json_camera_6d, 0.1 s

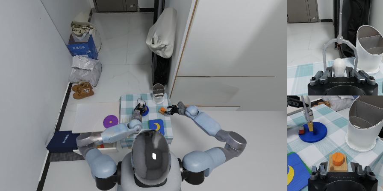R 207 131 1402, -55 3 83, 60 -68 42, 60. L -18 78 1362, 14 -50 85, 99 12 -10, 34. Camera 1327, -2 -54 -84
{"right": {"position": [0.207, 0.131, 1.402], "rotation": [-0.575, -0.736, -0.357, 0.604, -0.676, 0.423], "gripper": 0.060}, "left": {"position": [-0.018, 0.078, 1.362], "rotation": [0.051, -0.856, -0.514, 0.988, 0.117, -0.097], "gripper": 0.034}}

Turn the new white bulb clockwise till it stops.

{"right": {"position": [0.206, 0.131, 1.402], "rotation": [-0.575, -0.736, -0.356, 0.603, -0.676, 0.424], "gripper": 0.060}, "left": {"position": [-0.018, 0.077, 1.362], "rotation": [0.078, -0.852, -0.518, 0.977, 0.170, -0.131], "gripper": 0.000}}
